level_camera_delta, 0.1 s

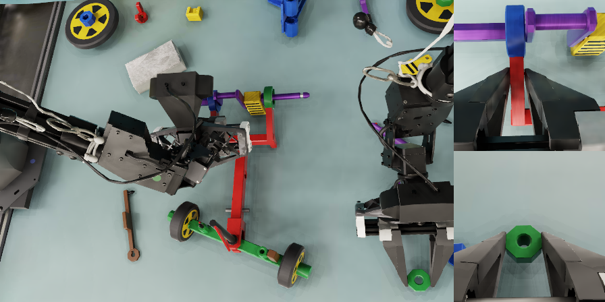R 77 675 73, -2 50 -87, -100 0 3, 27. L -208 666 324, 3 74 67, 100 1 -6, 10. Camera 707, -25 89 37, 96 27 0

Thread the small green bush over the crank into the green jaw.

R502482507508491503489 L500500500500500500490
